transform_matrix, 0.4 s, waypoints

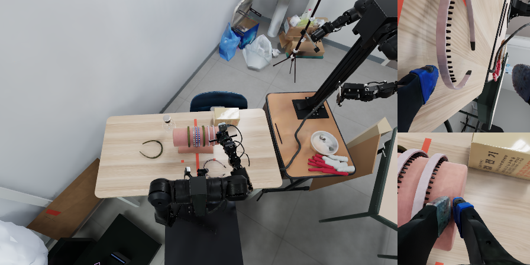R 393 -148 208, 78 15 -61, 19 -98 0, 2. L 190 -57 56, 56 -74 -38, 22 -31 92, 70. Camera -179 3 1316, 46 -2 -89, -6 -100 -1
right matrix: 0.600 0.188 0.777 0.393 0.119 -0.982 0.146 -0.148 0.791 0.005 -0.612 0.208; gripper: 0.002
left matrix: 0.800 0.223 0.557 0.190 0.600 -0.309 -0.738 -0.057 0.008 0.925 -0.381 0.056; gripper: 0.070

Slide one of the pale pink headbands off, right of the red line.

right matrix: 0.618 0.190 0.763 0.390 0.120 -0.982 0.148 -0.147 0.777 0.000 -0.629 0.202
left matrix: 0.798 0.208 0.565 0.188 0.601 -0.350 -0.719 -0.047 0.048 0.913 -0.404 0.062
